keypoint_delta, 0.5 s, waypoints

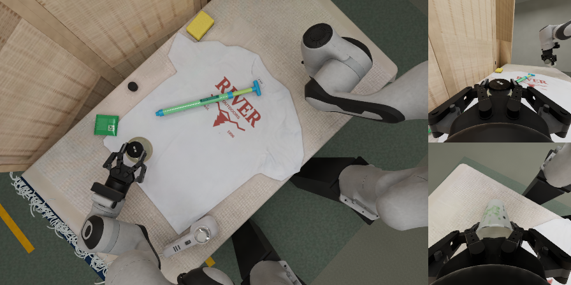R 389 927 263, 41 91 -10, -24 0 -97, 67. L -258 880 23, 40 9 91, 92 0 -40, 53. Camera 1037, 1 100 6, 100 -1 0

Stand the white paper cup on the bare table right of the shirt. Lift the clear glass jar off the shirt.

R609477557361519538360519529 L695497557484499507515499494
